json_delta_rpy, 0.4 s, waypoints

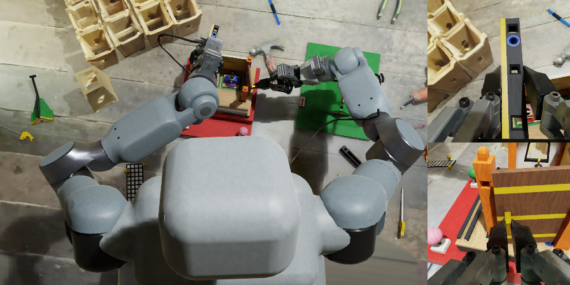R 425 -126 147, -5 87 -48, 100 6 0, 6. L 506 13 300, 72 -10 -69, -31 -93 -18, 21. Camera 13 18 1544, 17 -1 -99, -3 -100 0

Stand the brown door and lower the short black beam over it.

{"right": {"position": {"x": 0.0, "y": 0.1, "z": 0.1}, "rotation": {"roll": 0.0, "pitch": 0.0, "yaw": 0.1}, "grip": 0.00}, "left": {"position": {"x": 32.7, "y": -120.2, "z": 2.1}, "rotation": {"roll": -7.3, "pitch": 2.2, "yaw": 6.5}, "grip": 0.00}}
